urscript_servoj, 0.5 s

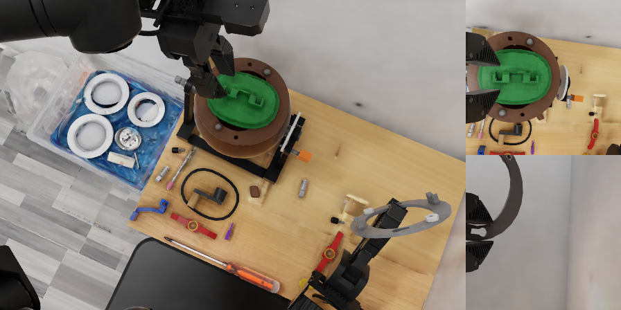R joints 34 -9 20 -123 -83 -37 35, 383 -225 200, 86 -11 50, 47 -17 -86, 23. L joints 48 137 65 -105 62 56 -58, 452 127 253, 3 -27 -96, -100 -9 -1, 33. Camera 211 -4 884, 21 9 -97, 42 -91 0
servoj([0.5926, -0.1579, 0.3527, -2.1494, -1.4506, -0.6501, 0.6079]) # right
rq_move(200) # right
servoj([0.8356, 2.3891, 1.1400, -1.8335, 1.0818, 0.9737, -1.0119]) # left
rq_move(178) # left

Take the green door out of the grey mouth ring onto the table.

rq_move(255) # right
servoj([0.8500, 2.4112, 1.1334, -1.8175, 1.0689, 0.9574, -1.0227]) # left
rq_move(180) # left
